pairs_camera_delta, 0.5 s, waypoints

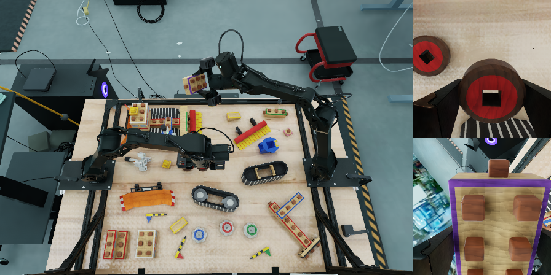R -41 -214 965, -79 -10 61, 19 90 39, 63. L -15 111 981, 7 32 95, 100 2 -9, 51. Camera 1016, 0 -43 -90

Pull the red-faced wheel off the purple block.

R: position x=+0 y=+0 z=+0 grip=-41 | L: position x=+6 y=+37 z=+51 rotation rx=-7.8 ry=-8.3 rz=-0.4 grip=-41
